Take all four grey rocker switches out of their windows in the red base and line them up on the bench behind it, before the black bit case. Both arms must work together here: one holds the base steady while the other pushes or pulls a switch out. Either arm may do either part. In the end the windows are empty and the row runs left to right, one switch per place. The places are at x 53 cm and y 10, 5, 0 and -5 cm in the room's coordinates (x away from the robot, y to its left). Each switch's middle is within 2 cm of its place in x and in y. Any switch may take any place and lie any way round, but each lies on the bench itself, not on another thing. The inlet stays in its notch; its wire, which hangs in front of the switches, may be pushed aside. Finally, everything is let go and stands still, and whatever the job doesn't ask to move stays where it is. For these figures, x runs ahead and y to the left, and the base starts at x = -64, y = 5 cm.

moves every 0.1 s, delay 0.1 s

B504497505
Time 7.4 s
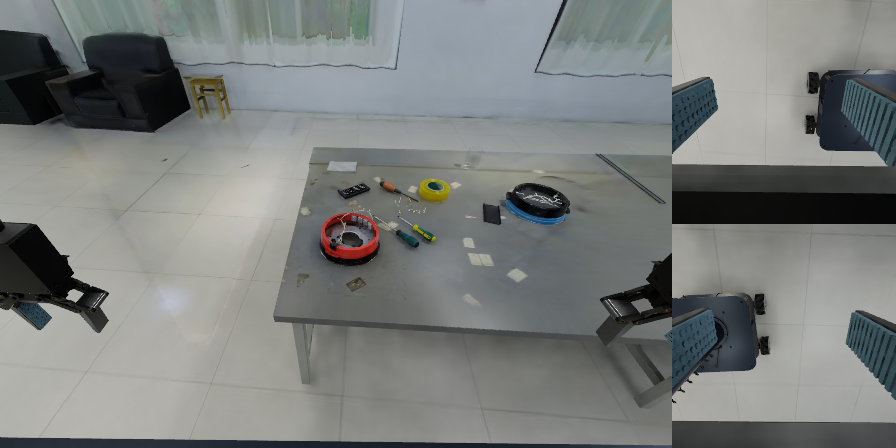C539 R606605301500600499600500493086 L388616314497600499600503497086 E500539

B508494509
B512492512
B515490513
B516490514
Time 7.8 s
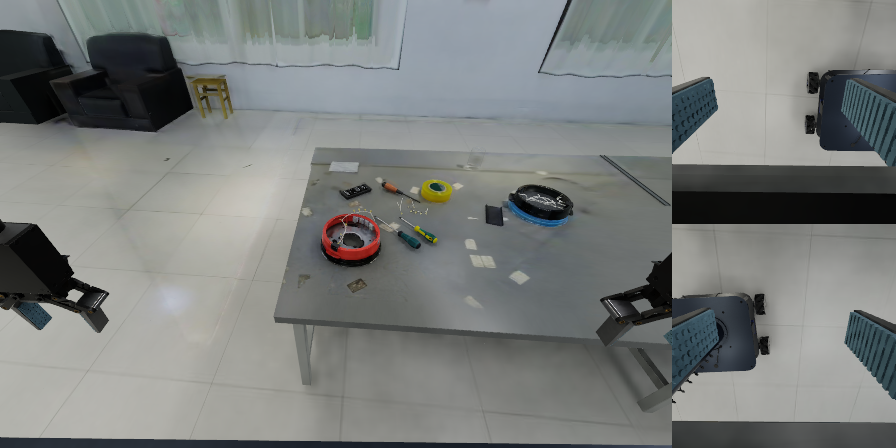C539 R606605303500600499600500493085 L388616315497600499600503497086 E500539

B517489514
B517489515
B517489515
B517489515
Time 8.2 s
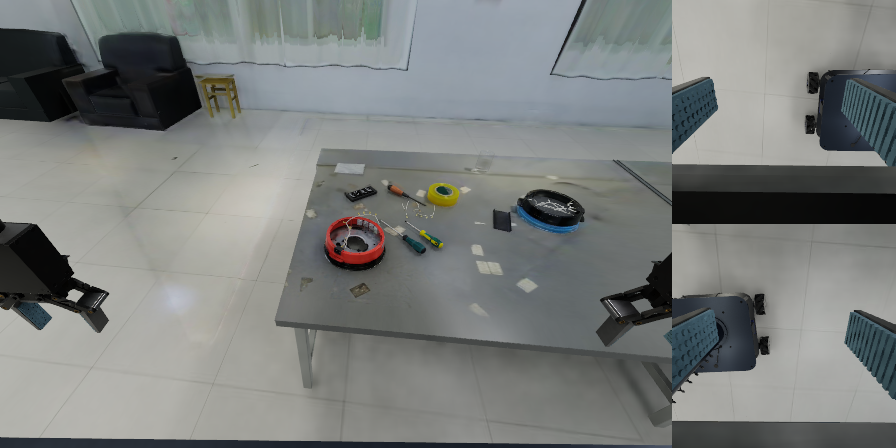C539 R607605304500600499600500492085 L389616318497600499600503496086 E500539

B516489515
B516489515
B516489515
B516489515
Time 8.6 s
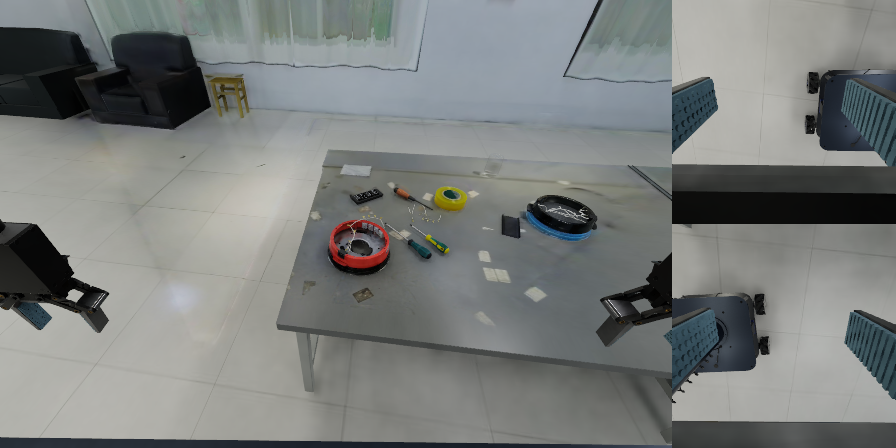C540 R608603305500600499600500493085 L391613318497600499600503497086 E500539

B516489515
B516489515
B516489515
B516489515
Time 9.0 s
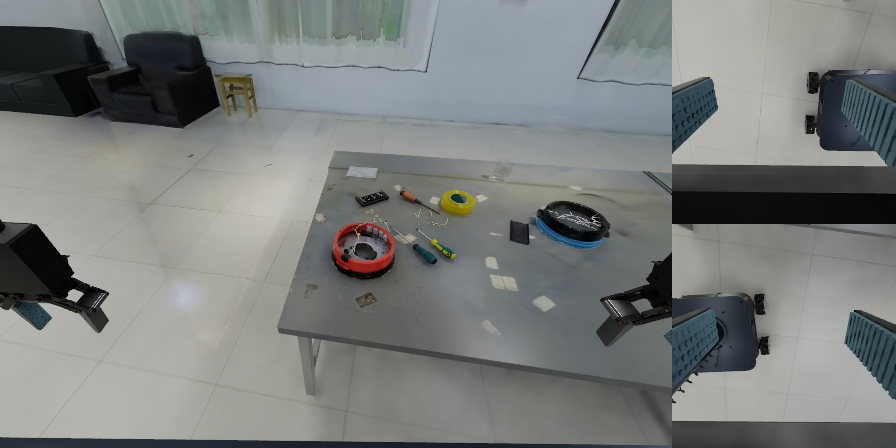C540 R610602306500600499600500495085 L392612315497600499600503499086 E500539

B516489515
B517489515
B517489515
B517489515
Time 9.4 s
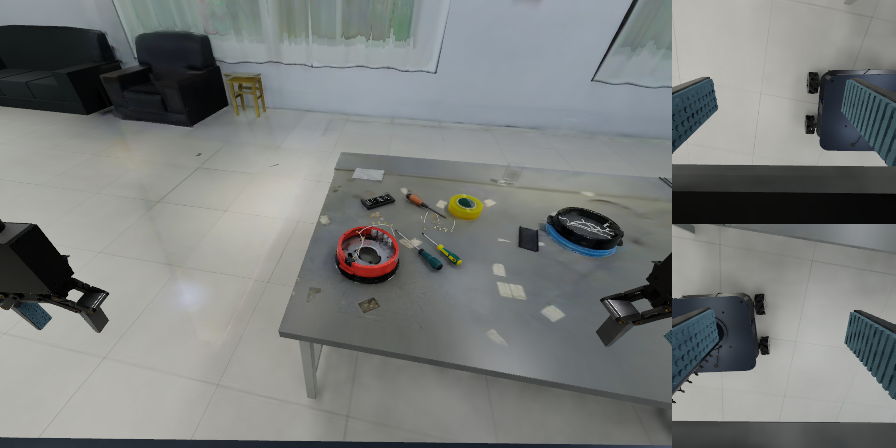C539 R612603309500600499600500493085 L394613321497600499600503497086 E500539

B516489515
B516489515
B516489515
B516489515
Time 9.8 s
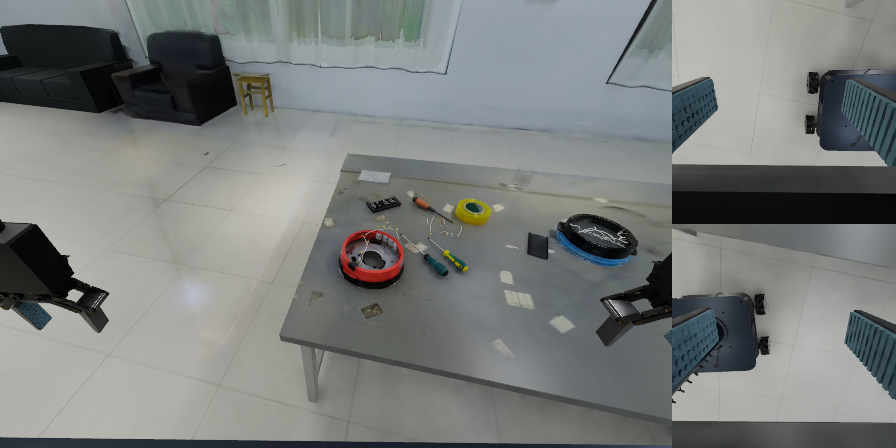C539 R608601309500600499600500493085 L390611323497600499600503497086 E500539

B516489515
B516489515
B516489514
B516489514
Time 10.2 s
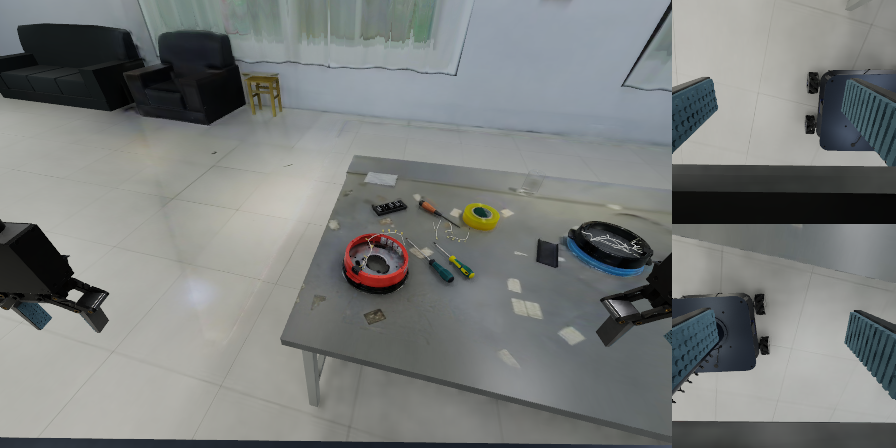C540 R608602305500600499600500493085 L390612317497600499600503497086 E500539

B516489515
B516489515
B516489515
B516489515
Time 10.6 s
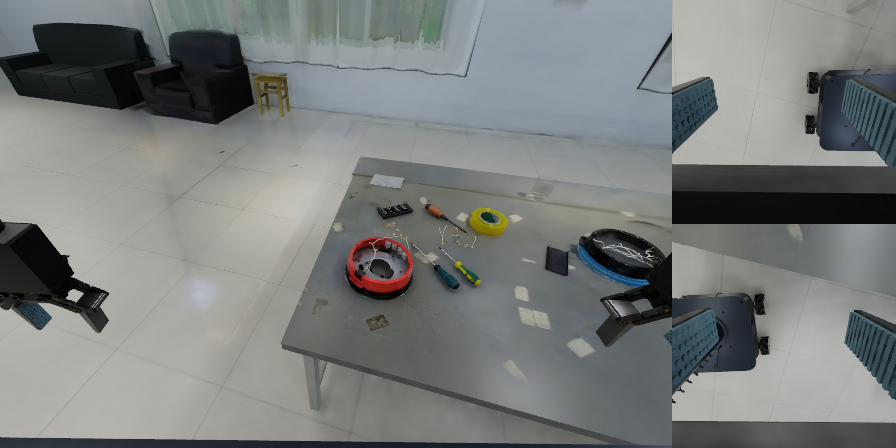C540 R611605308500600499600500494085 L393616318497600499600503498086 E500539

B516489515
B516489515
B516489515
B516489515
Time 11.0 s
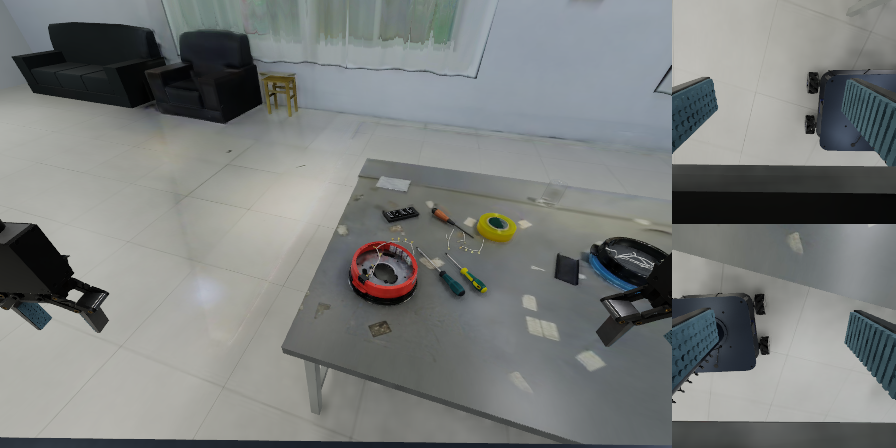C539 R609602305500600499600500493085 L391612317497600499600503497086 E500539

B516489515
B517489515
B517489515
B517489515
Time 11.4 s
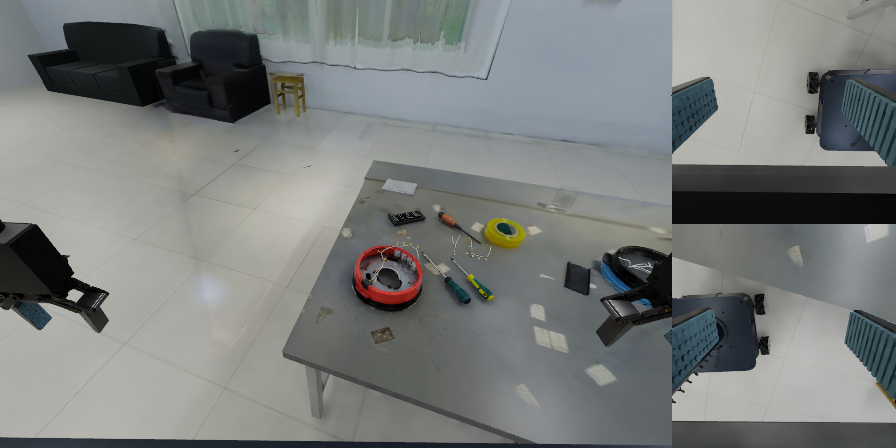C540 R608604306500600499600500494085 L390615315497600499600503499086 E500539

B516489515
B516489515
B516489515
B516489515
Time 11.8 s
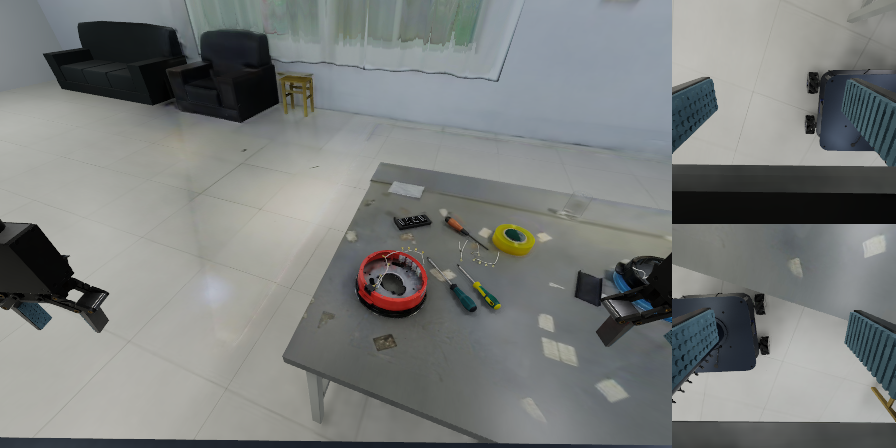C540 R612602304500600499600500494085 L394613314497600499600503498086 E500539

B516489515
B516488515
B516488515
B516488515
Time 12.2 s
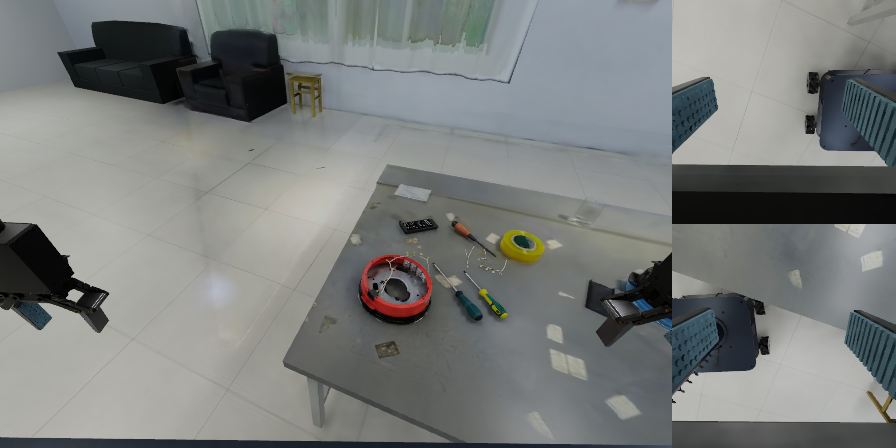C540 R612604304500600499600500493085 L394614316497600499600503497086 E500539

B516489515
B516489515
B516489515
B516489515
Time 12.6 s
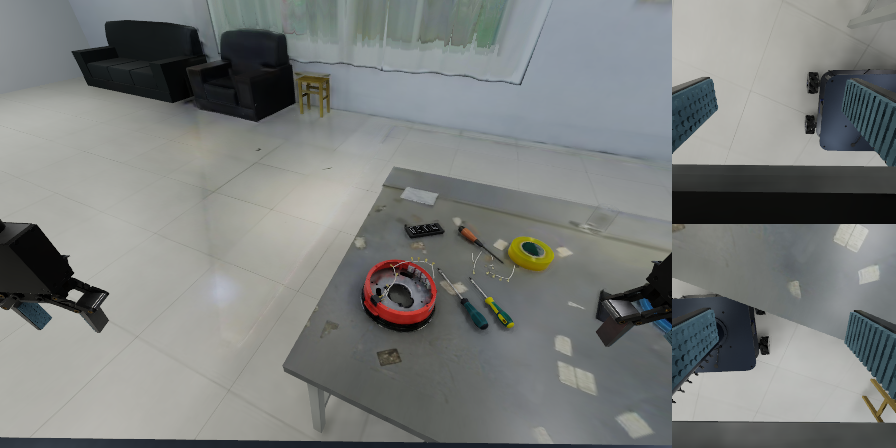C540 R610602303500600499600500493085 L392613316497600499600503497086 E500539

B516489515
B516489515
B516489515
B516489515
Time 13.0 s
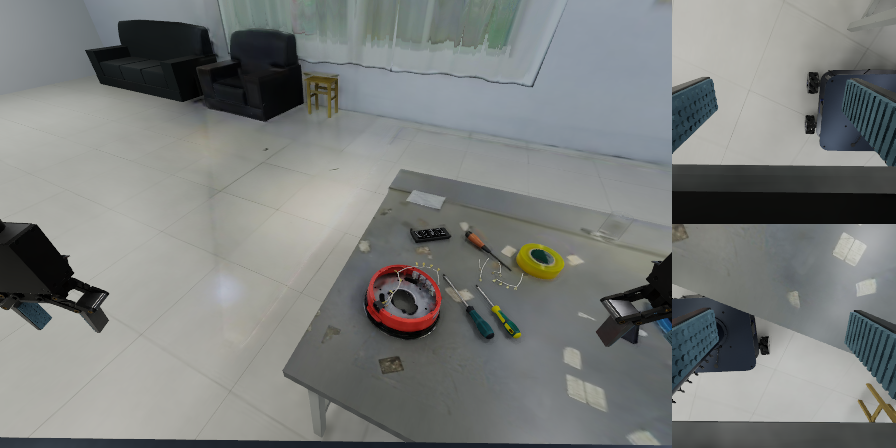C539 R611603307500600499600500494085 L393614318497600499600503498086 E500539

B516489515
B516489515
B516489514
B516488514
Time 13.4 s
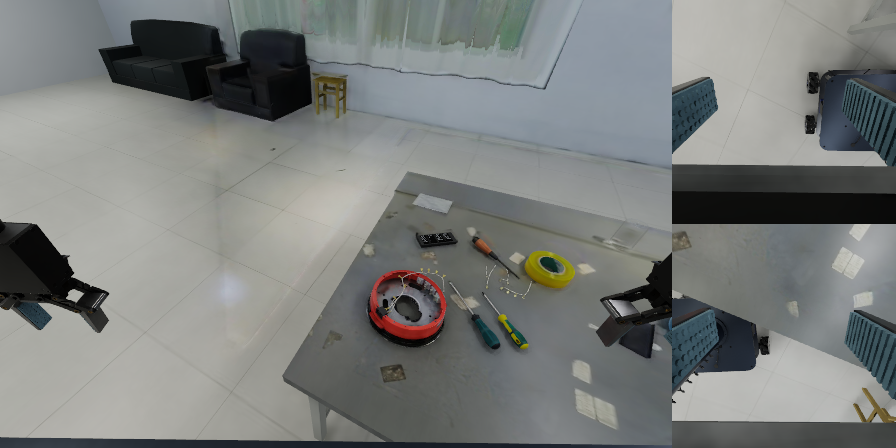C540 R609602304500600499600500493085 L392613316497600499600503497086 E500539

B516488515
B516488515
B516489515
B516489515
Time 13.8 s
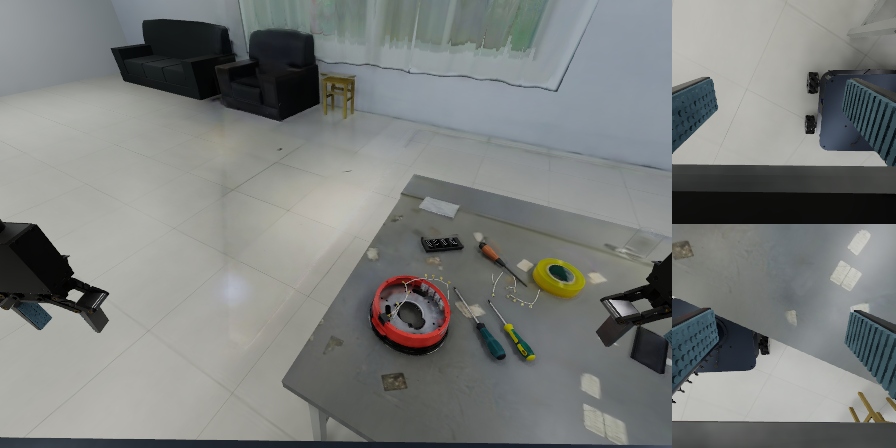C540 R611602308500600499600500494085 L393612317497600499600503498086 E500539

B515489515
B515489515
B515489515
B516489515
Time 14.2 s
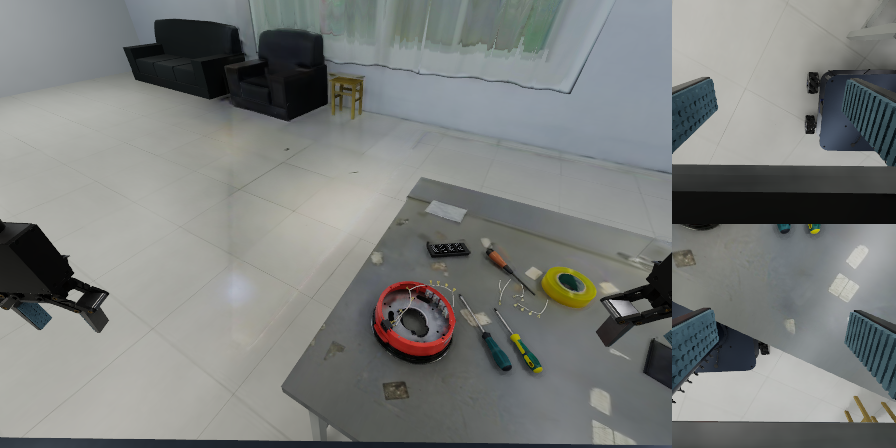C539 R606602306500600499600500493085 L388612319497600499600503497086 E500539

B516489515
B516489515
B516488515
B516488515
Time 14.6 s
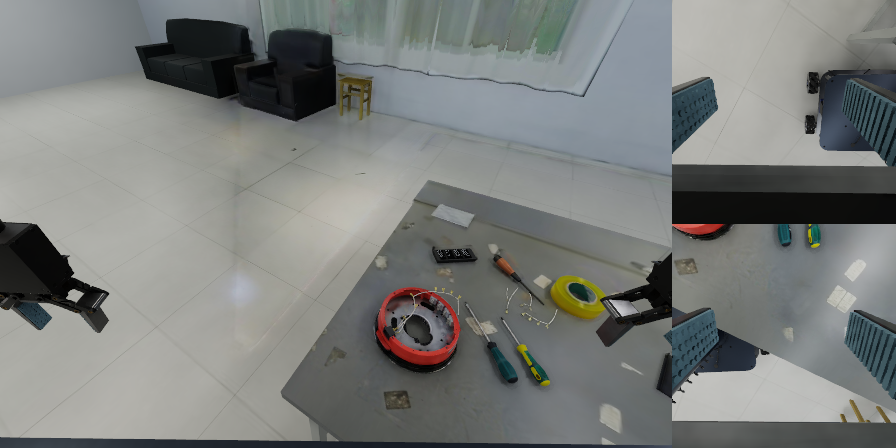C539 R610600304500600499600500493085 L392611316497600499600503497086 E500539

B516488515
B516489515
B516489515
B516489515
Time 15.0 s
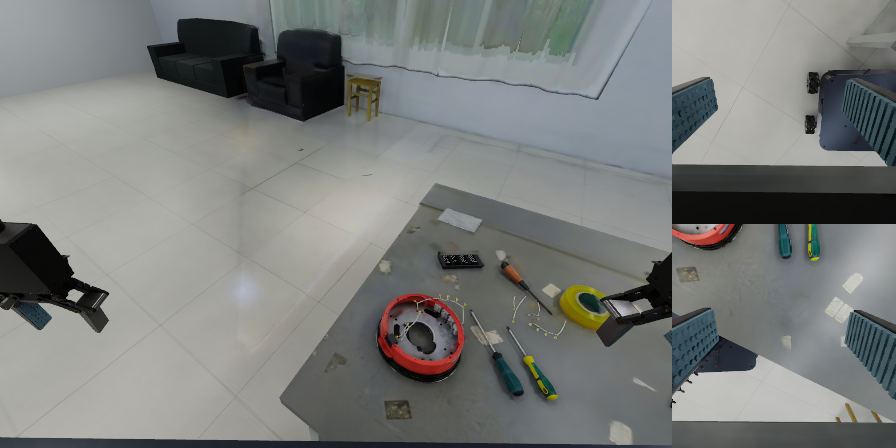C540 R609602305500600499600500494085 L391613315497600499600503498086 E500539

B516489515
B516489515
B516489515
B515488515
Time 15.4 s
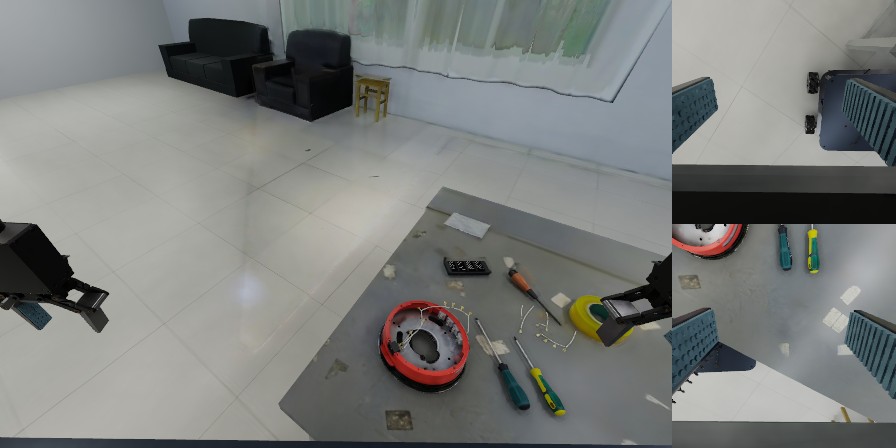C539 R610603306500600499600500494085 L392613315497600499600503499086 E500539

B515488515
B515488515
B516489515
B516489515
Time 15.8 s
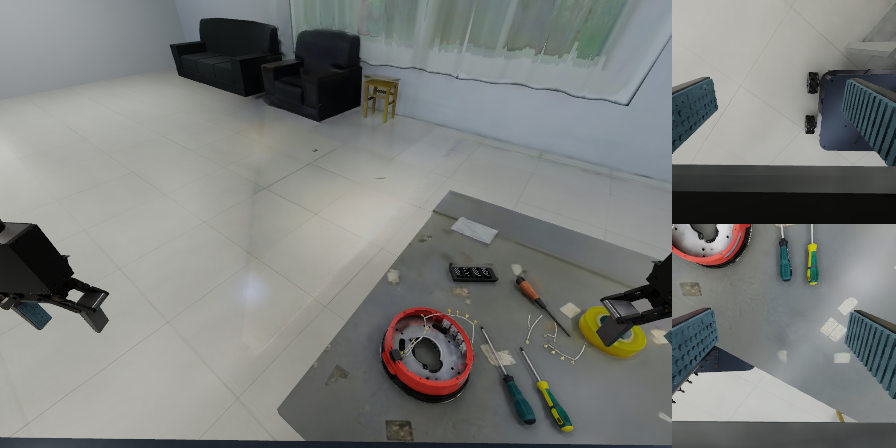C539 R610602307500600499600500493085 L393612319497600499600503497086 E500539

B516489515
B516489515
B516489515
B516489515
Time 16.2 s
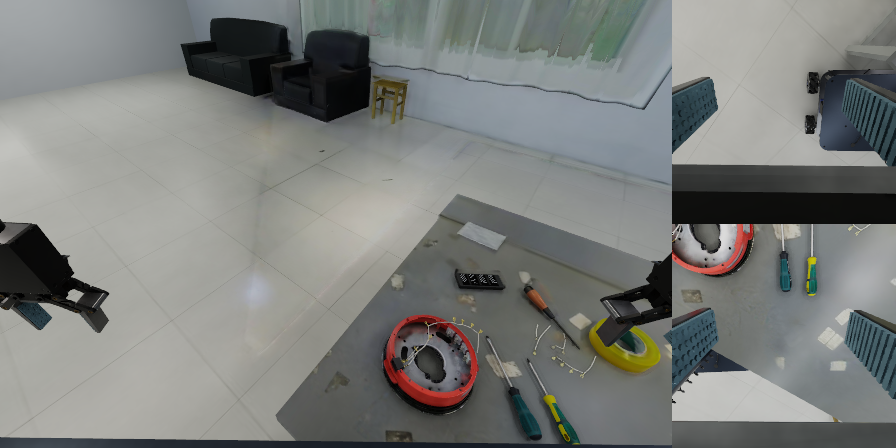C540 R609604308500600499600500494085 L391614318497600499600503498086 E500539

B516489515
B516489515
B516489515
B516489515
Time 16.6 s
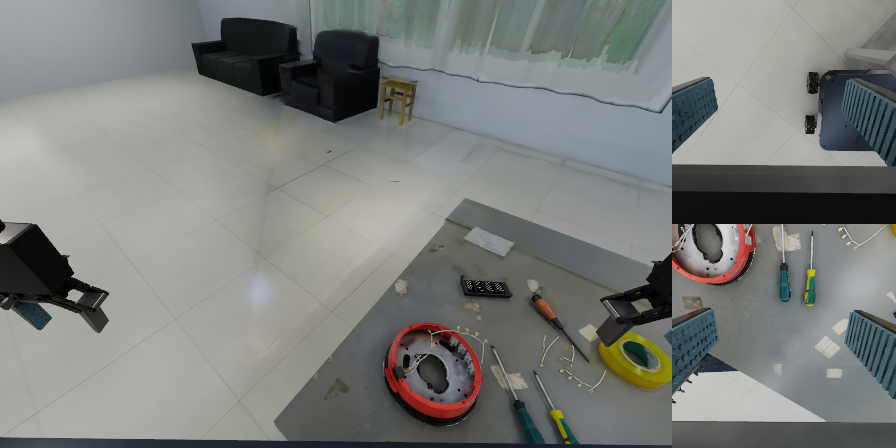C540 R611604303500600499600500493085 L393614315497600499600503497086 E500539

B516490515
B512493510
B508495506
hold
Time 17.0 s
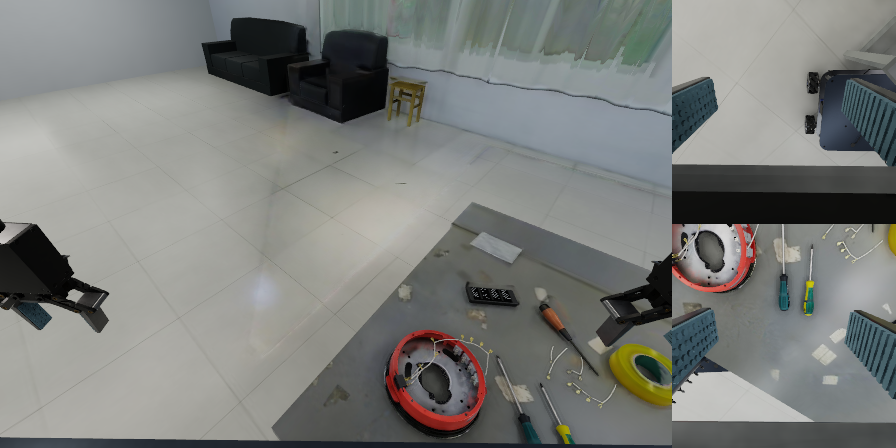C540 R610603303500600499600500493085 L392614316497600499600503497086 E500539

hold
hold
hold
hold
R499502502 L504501500500500500460
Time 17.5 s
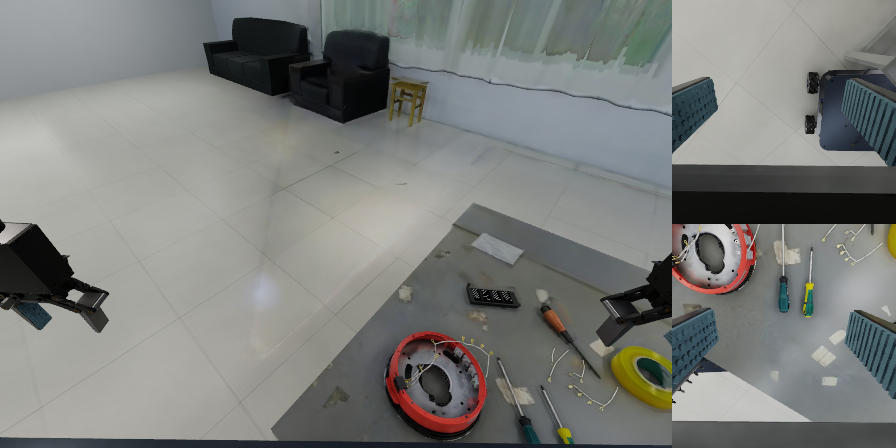C540 R611602302500600499600500493085 L393613315497600499600503497086 E500539

R498504503500502500500 L507502501501501500460
R496510507500505500500 L517504502502502499464
R495514510500506500500 L526506503502503499484
R492520514500507500500 L542509504504505498500
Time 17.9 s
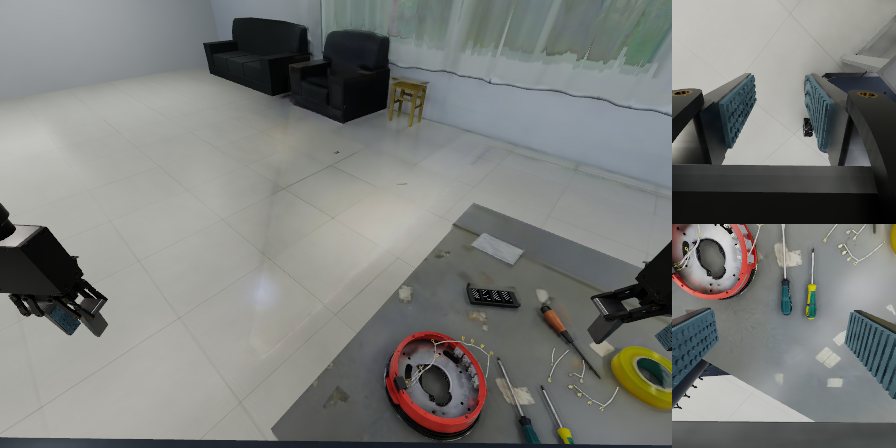C540 R609606305500600499599500487085 L399614316498600502600502495036 E500539

R490524518500509500500 L554512505505507497505
R490526519500510500500 L559514506506508497500
R490526519499510500500 L561514506506507498500
R490526519499510500500 L562514505506507498500
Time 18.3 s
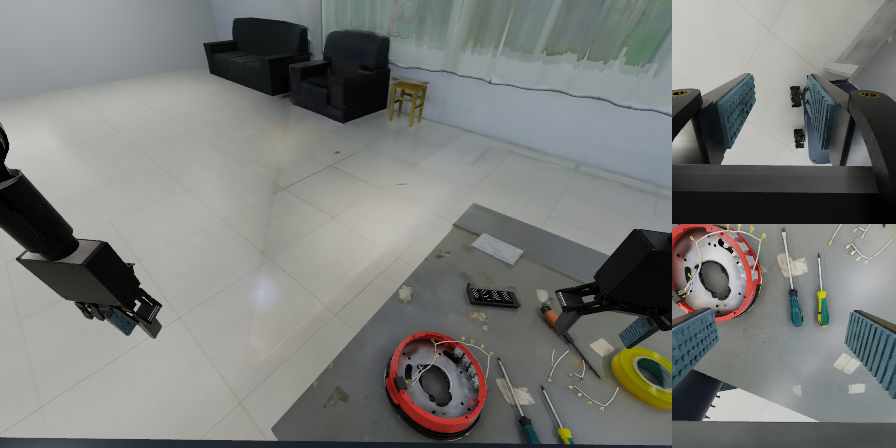C540 R605616313500600499596500472085 L423619318503599510599498486039 E500539

R489526519500510500500 L562515505506508498500
R489526518500510499500 L562514506506508497500
R489526519500510499500 L562514506506508497500
R489526519500510500500 L562514506506508498500
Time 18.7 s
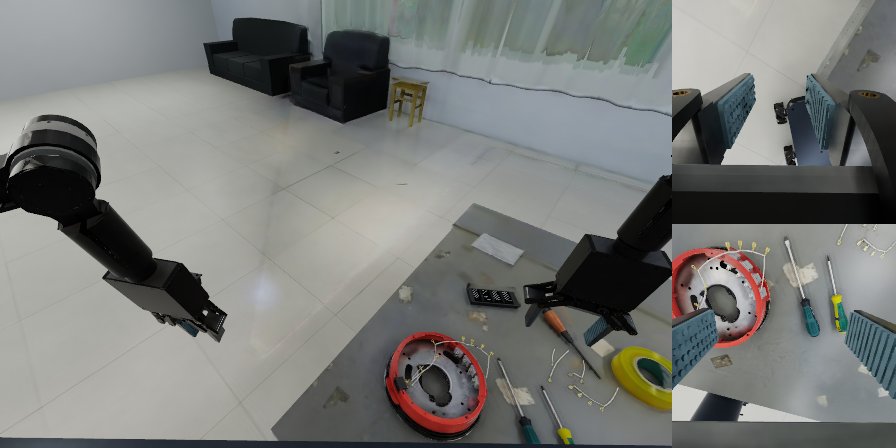C540 R600627321500600500590500457085 L449625321509598518597496475039 E500539

R489527519500510500500 L562514505505508498500
R489527519500510500500 L562515505505508497500
R489526518499510500500 L562515505506508497500
R489526519499510500500 L563514505506507498500
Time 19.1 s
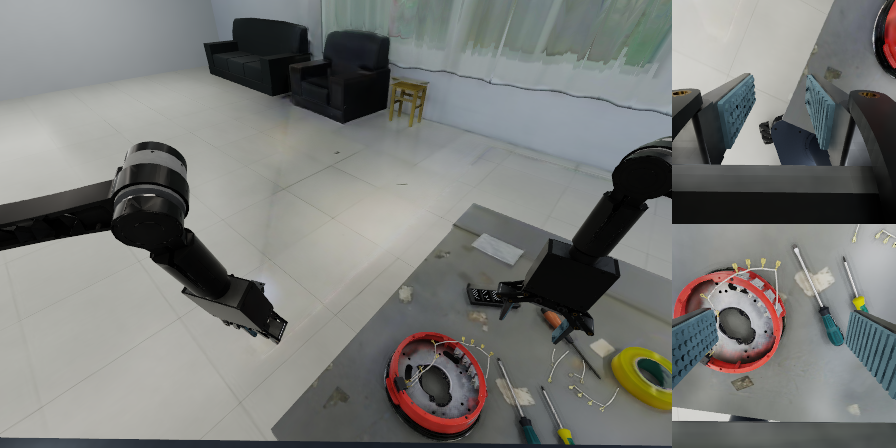C540 R597636328500600500583500445085 L472630323514596524594495466039 E500539

R489526519500510500500 L563514504506507498500
R489526519500510500500 L563515504506508497500
R489526519500510500500 L562515504506508497500
R489526518500510500500 L561518505506508497500
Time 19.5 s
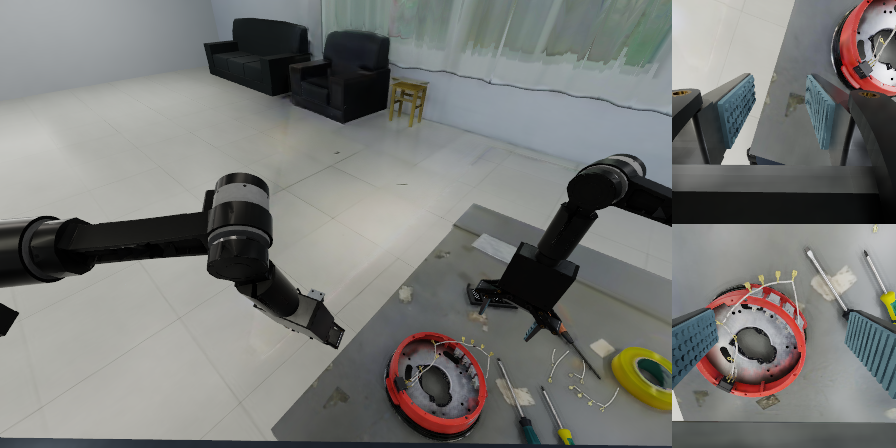C540 R592647337500600500574500432085 L498636325521593531590495456039 E500539

R489526518500509500500 L561521507506508497500
R490522515500508500500 L554526508506507498500
R492518512500507500500 L549530509506507498500
R495511508500504500500 L539533509503504498500
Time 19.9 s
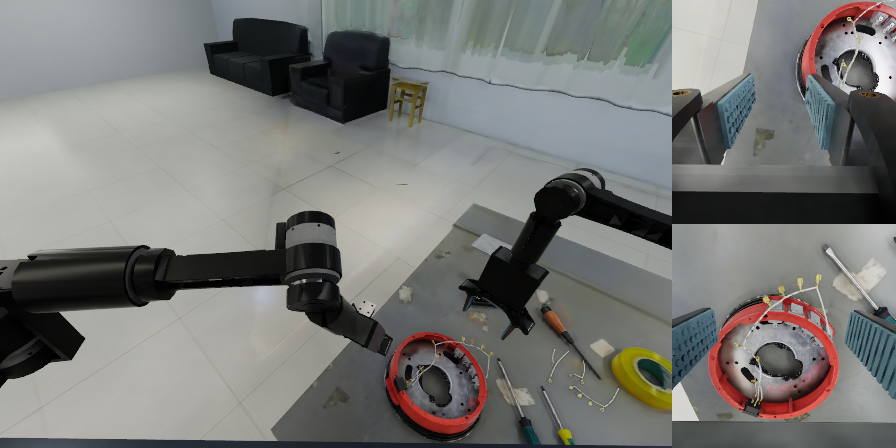C540 R588656344500600500564500423085 L522646329528589537584496447039 E500539

R497507504 L531534509
R498503502 L524536511
L521537511
L514531508
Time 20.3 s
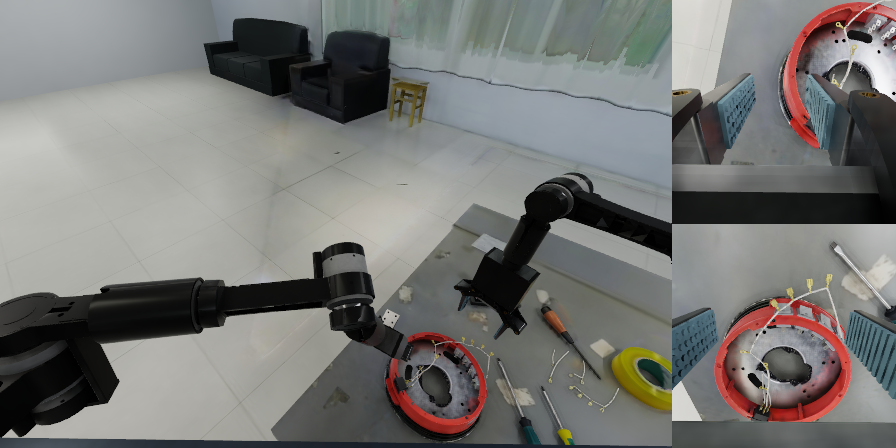C540 R587659346500600500562500421085 L534660334530588538583495445039 E500539

L509523505
L504512503
L501503501
hold
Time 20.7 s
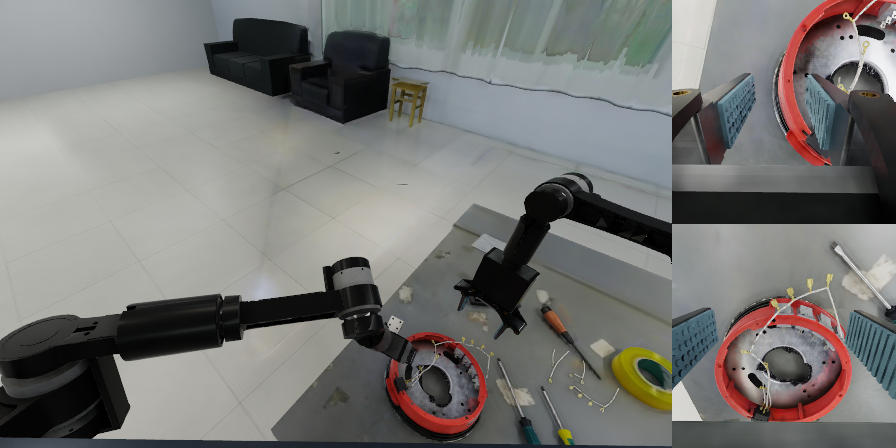C540 R587659346500600500562500421085 L537668336530588537583495445039 E500539

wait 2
R503505496500504500494 L502506502
R506510492500507500494 L505512504501500500500
R508514490499508500494 L506516505
R508515489499509500488 L507517505502500499500
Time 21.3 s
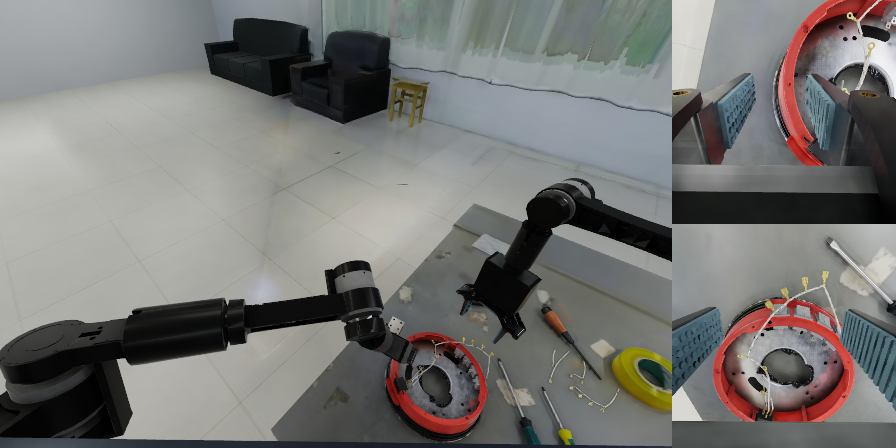C540 R588662344500600500556500417079 L538671338530587538583496445039 E500539

R508515489500510500488 L507517505
R509516489500509500488 L507518505501500499500
R509516488500509500488 L506516505501500499500
R508516488500509499488 L506514504502500499500
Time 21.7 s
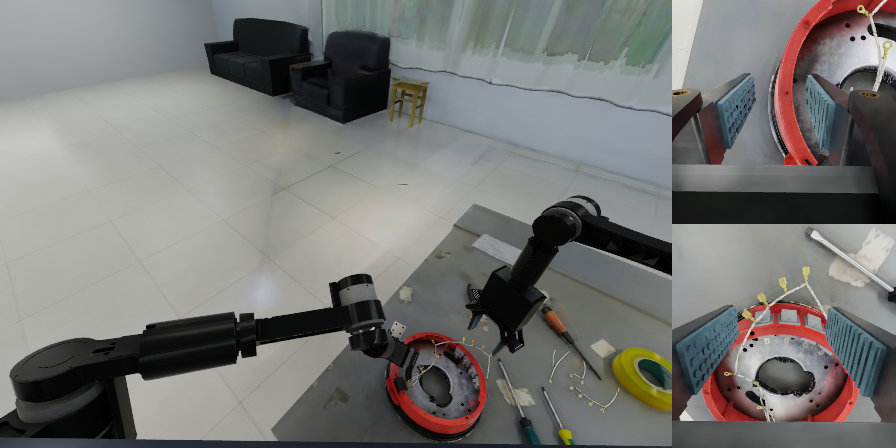C540 R592668339499600500544500410062 L541678340531586540583496445039 E500539

R508516489500509499488 L503508502501500500494
R507517490500509500488 L501503500500500500494
R505519493500505500488 L500500500500500500488
R502520496500501500488 L500500500500500500488
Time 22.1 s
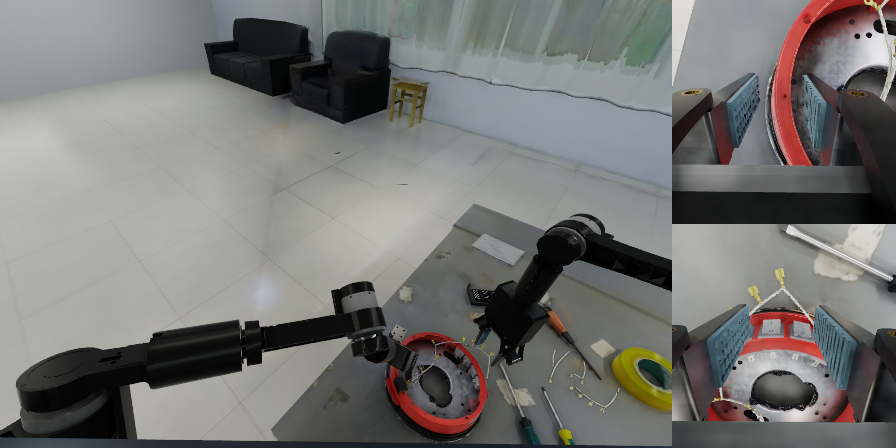C540 R594675335500600500532500405041 L542681341532585541583496445031 E500539

R500521498499500500488 L500500500500500500488
R500522499499500500488 L500500500500500500488
R497514506500494500488 L500500500500500500490
R495506513500487500488 L500500500500500500492
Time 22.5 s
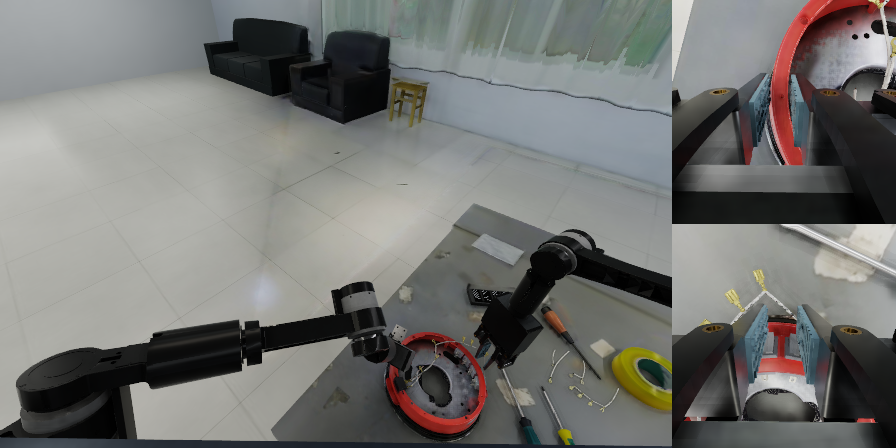C540 R595684335500600499535499406020 L543681341532585541583496444015 E500539

R493502517500485500504 L500500500500500500495
R493501518500486500507 L500500500500500500495
R492501519500487500511 L500500500500500500504
R491502519500489500500
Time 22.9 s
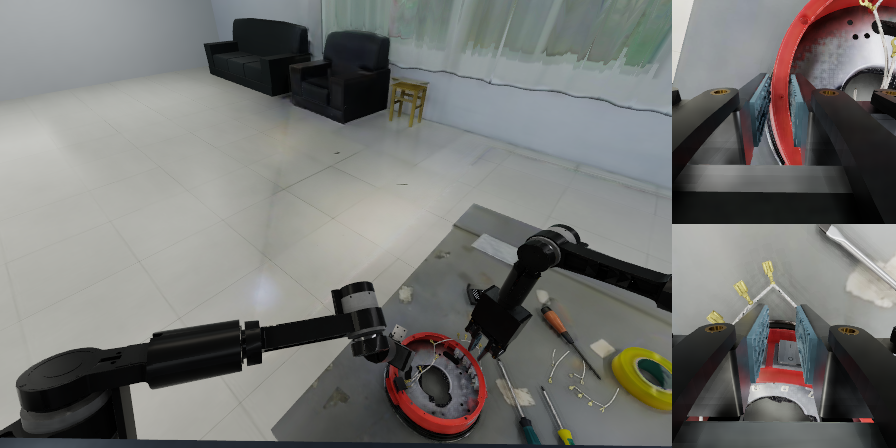C540 R592685343501600499554499416022 L543681341532585541583496444015 E500539

R490502513500492500500
R490501507500493501500
R494500503500496501500
hold
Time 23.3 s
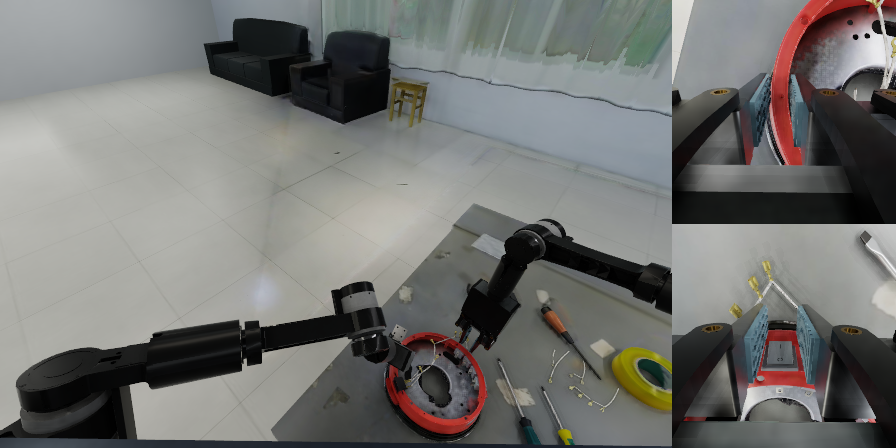C540 R589685346500600499562499422022 L543681341532585541583496444015 E500539

hold
hold
R496500497
R492500493
R494500495
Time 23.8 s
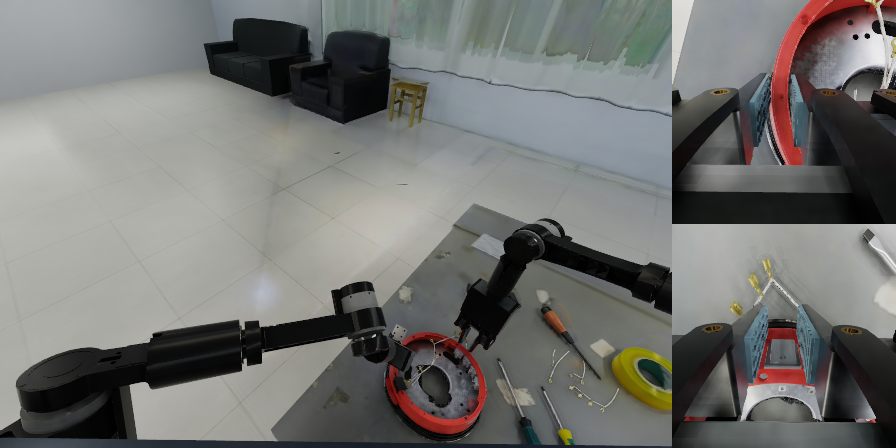C540 R588685346500600499562500422022 L543681341532585541583496444015 E500539

R497500497
R499500499501500500495
R499500499501500500495
R499500500500500500495
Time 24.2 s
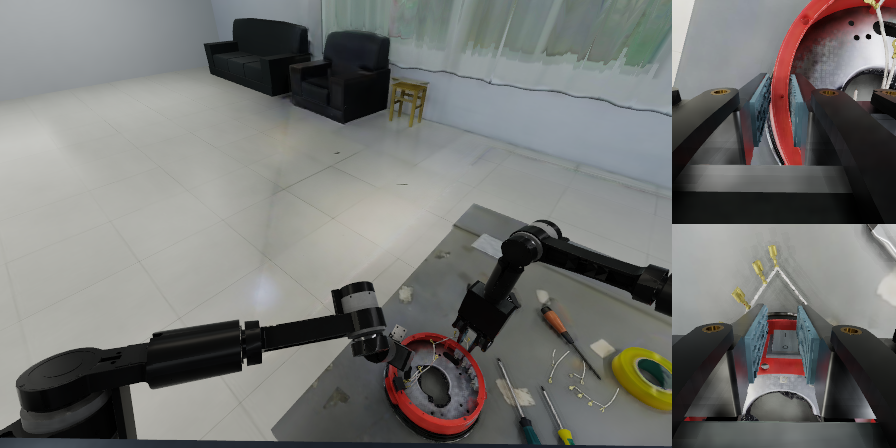C540 R587685345500600500562500422019 L542681341532585541583496444015 E500539

R500501500499500500493
R500500499500500500495
R499500500500500500494
hold
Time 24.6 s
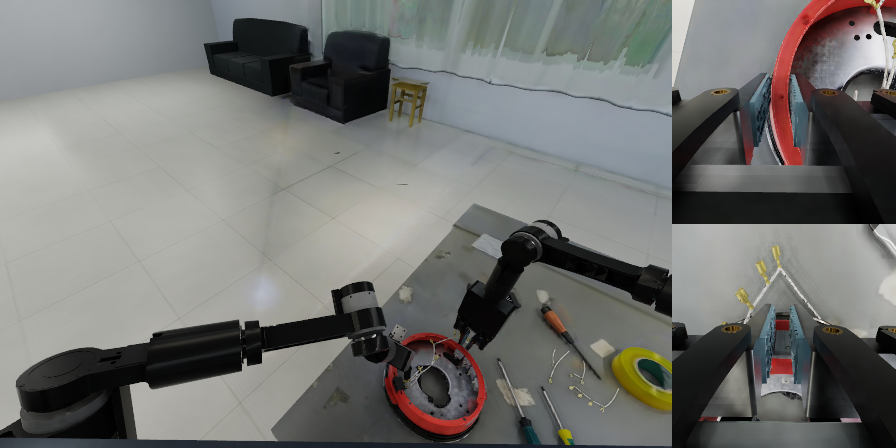C540 R587685345500600500562500422010 L542681341531585541583497444015 E500539

hold
hold
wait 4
R500500500500500500514
R500500499500500500514
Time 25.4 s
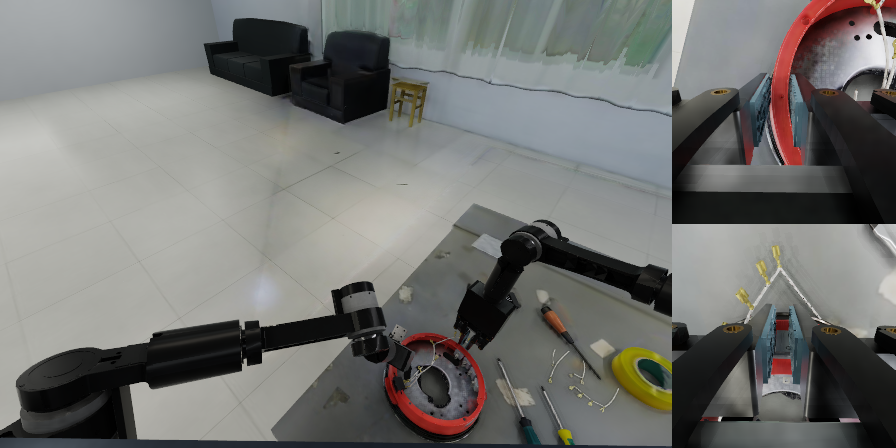C540 R587685345500600500562500422011 L542681341531585541583497444015 E500539

R500500500500500500511
hold
hold
hold
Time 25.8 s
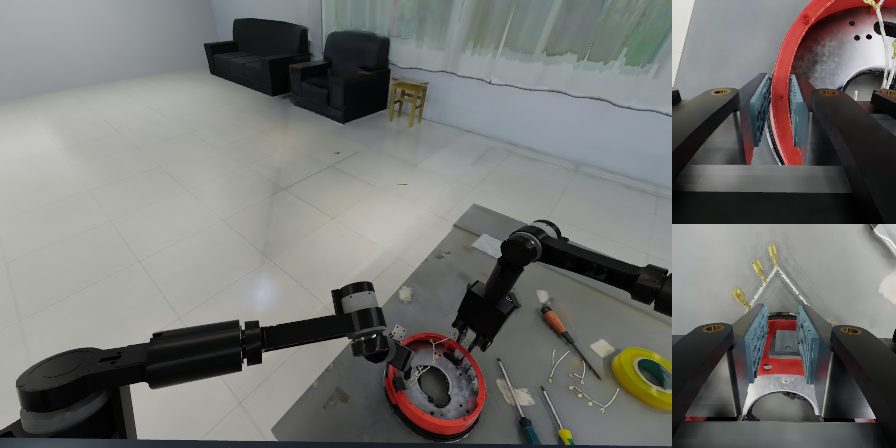C540 R587685345500600500562500422021 L542681341531585541583497444015 E500539

hold
R506500504
R511500508
R507500505
R500500500
R498500499
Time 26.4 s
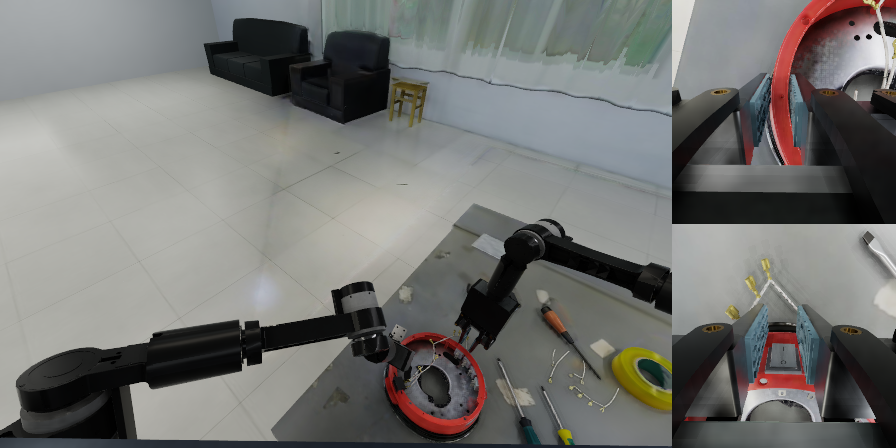C540 R589685347500600500562500422021 L542681341531585541583496444015 E500539

hold
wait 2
R500499499500502500500
R499499497500503500500
R496499496
